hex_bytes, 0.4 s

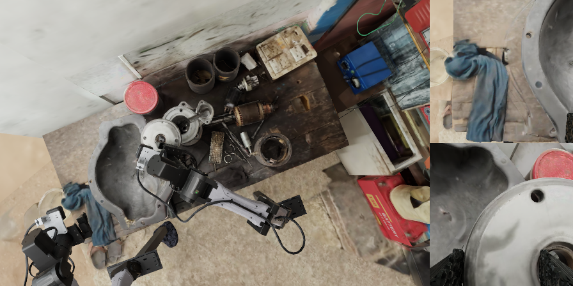R -189 1079 28, -54 73 42, 40 -23 89, 52. L -458 1082 -194, -17 88 45, 94 1 34, 94. Camera 1404, 0 100 5, 100 0 0

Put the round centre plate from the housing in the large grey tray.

87C55392683E7D4670E1D800800800800800800000
